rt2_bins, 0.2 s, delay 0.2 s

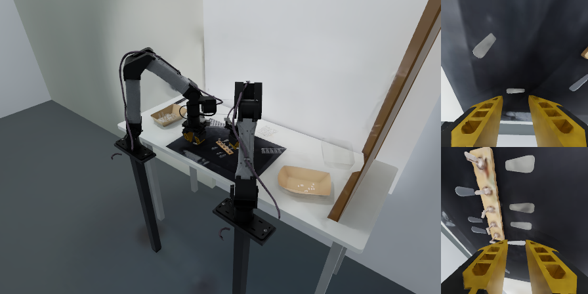R 303 -45 23, -24 5 -97, 93 -28 -24, 25. L 210 135 22, -4 -1 -100, 18 -98 0, 38. Camera -539 -682 777, 61 54 -58, 66 -75 -1

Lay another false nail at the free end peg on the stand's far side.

0 128 128 127 128 127 128 195 128 128 126 127 128 127 149
